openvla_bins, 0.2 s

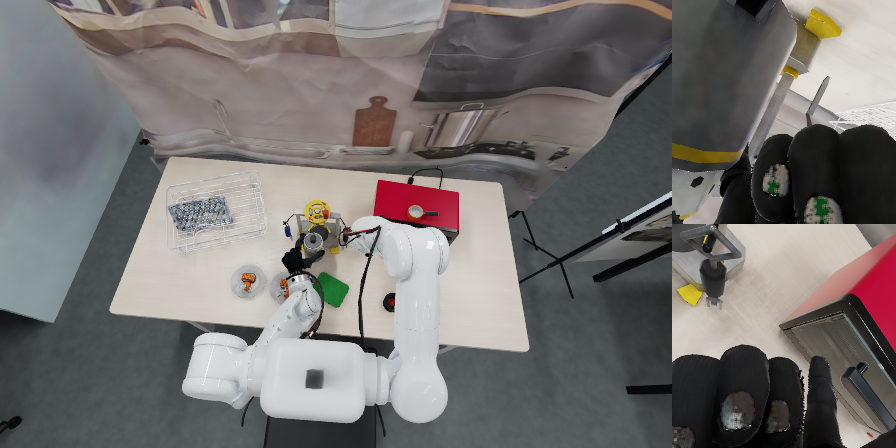R 138 9 1229, 18 -73 66, -2 -67 -74, 70, tips -37 -109 198, -30 -208 198, -4 -127 90, 6 -125 86, 10 -127 69. L -100 86 1298, 61 -37 70, -70 -67 25, 69, tips -57 104 190, -36 190 188, -11 134 94, -1 132 79, 10 126 67. Camera 1305, 1 -46 -89

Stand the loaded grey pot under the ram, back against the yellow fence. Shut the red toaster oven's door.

128 128 128 128 128 128 205 128 128 128 128 128 128 128 128 128 128 128 128 128 128 128 130 120 133 129 128 128 74 128 128 128 128 128 128 128 128 128 128 128 128 128 128 128
